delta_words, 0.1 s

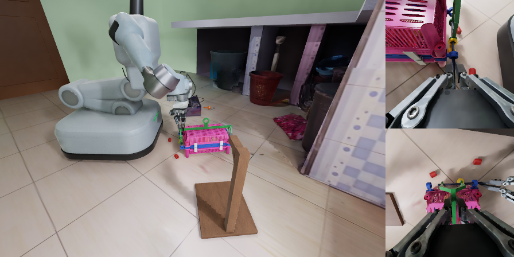R -64 546 953, 1 100 0, -13 0 99, 11. L -95 624 1059, 2 73 -68, -99 -9 -13, 8. Camera 712, 0 49 87, 100 0 0

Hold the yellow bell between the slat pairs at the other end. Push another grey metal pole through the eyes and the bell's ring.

R tipaway 0 close 11 L down 1 near 1 tipaway 0 close 8
